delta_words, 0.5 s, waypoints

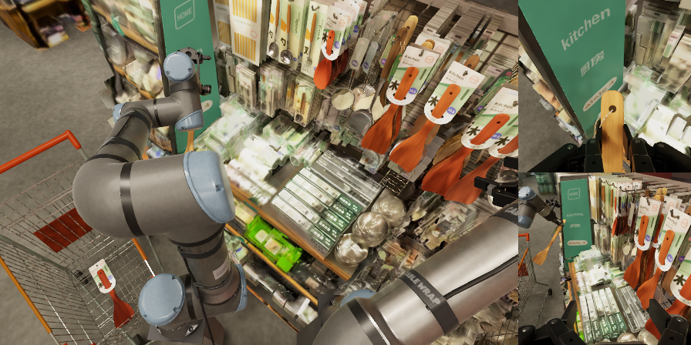R 445 468 315, -44 53 72, 86 1 51, 88. L -229 723 814, -10 80 59, 99 12 0, 27. Camera 1884, 1 84 55, 100 -1 0

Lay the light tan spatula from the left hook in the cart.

R right 0 L left 206 down 105 near 68 tipnear 12 ccw 15 tipright 2 close 27
